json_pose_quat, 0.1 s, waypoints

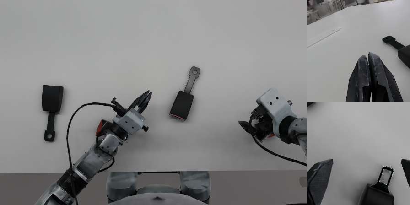R 222 -255 66, 37 36 -86, 61 -79 -7, 81. L 271 22 77, 78 -62 -9, -62 -74 -27, 0. Camera 167 1 721, 13 1 -99, -1 -100 -1
{"right": {"position": [0.222, -0.255, 0.066], "rotation": [0.118, -0.915, -0.302, -0.240], "gripper": 0.081}, "left": {"position": [0.271, 0.022, 0.077], "rotation": [0.132, 0.657, -0.337, 0.661], "gripper": 0.000}}

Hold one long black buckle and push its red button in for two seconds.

{"right": {"position": [0.233, -0.220, 0.057], "rotation": [0.147, -0.873, -0.389, -0.255], "gripper": 0.082}, "left": {"position": [0.271, 0.023, 0.078], "rotation": [0.130, 0.657, -0.337, 0.662]}}
